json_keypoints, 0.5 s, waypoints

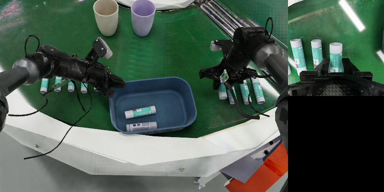R 397 -285 59, 2 -1 -100, 1 100 -1, 22. L 402 24 67, 10 -79 -61, 87 37 -33, 3. Camera 3 2 730, 47 -7 -88, -3 -100 6
{"right": {"points": [394.7, -283.7, 179.2, 396.8, -306.5, 59.5, 397.2, -264.3, 58.9]}, "left": {"points": [390.5, 118.4, 140.5, 412.3, 28.3, 63.4, 392.1, 19.8, 71.1]}}

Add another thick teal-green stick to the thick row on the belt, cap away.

{"right": {"points": [398.7, -285.6, 139.6, 398.1, -303.7, 19.5, 397.8, -266.5, 19.7]}, "left": {"points": [390.6, 118.4, 140.4, 411.0, 27.7, 63.9, 393.6, 20.4, 70.5]}}
